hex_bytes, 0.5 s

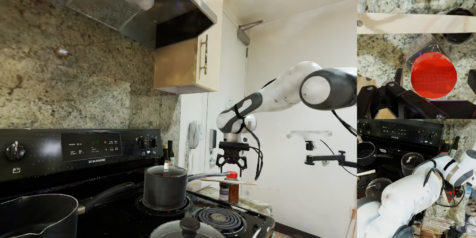R 277 257 922, 0 100 -1, -96 0 28, 88. Camera 317, 0 -2 100, 100 -5 0

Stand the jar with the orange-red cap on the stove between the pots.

8027FB7FB800800800002
